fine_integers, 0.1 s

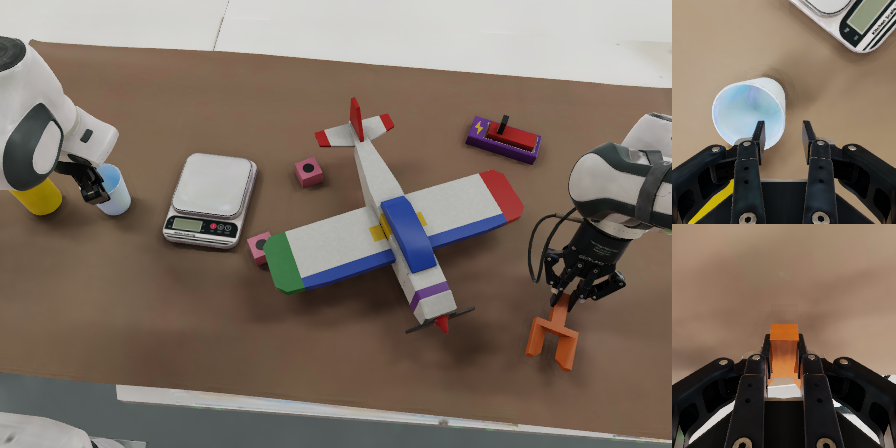R 338 -373 48, -44 14 -89, -29 -96 -1, 23. L 449 465 109, 10 7 -99, -83 -54 -12, 36. Camera -4 8 856, 49 3 -87, 9 -100 2
33752,-37298,4833,-29454,4289,7222,2257,44906,46454,10881,-26661,14467,-780,3639

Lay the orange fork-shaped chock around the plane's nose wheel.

35384,-33701,5196,-27634,9679,6293,19,44903,46464,10876,-26652,14496,-784,3563
